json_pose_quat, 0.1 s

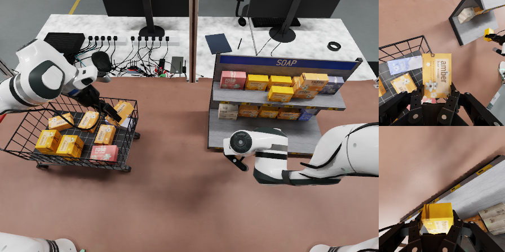R 447 -270 127, 39 -34 -86, 69 73 2, 63. L 471 314 314, -5 -43 -90, -49 -77 40, 58. Camera -6 10 1011, 54 1 -84, 2 -100 0
{"right": {"position": [0.447, -0.270, 0.127], "rotation": [0.253, 0.359, 0.894, -0.090], "gripper": 0.063}, "left": {"position": [0.471, 0.314, 0.314], "rotation": [0.219, 0.941, -0.255, 0.032], "gripper": 0.058}}

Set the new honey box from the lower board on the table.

{"right": {"position": [0.441, -0.220, 0.112], "rotation": [0.230, 0.347, 0.905, -0.092], "gripper": 0.024}, "left": {"gripper": 0.018}}
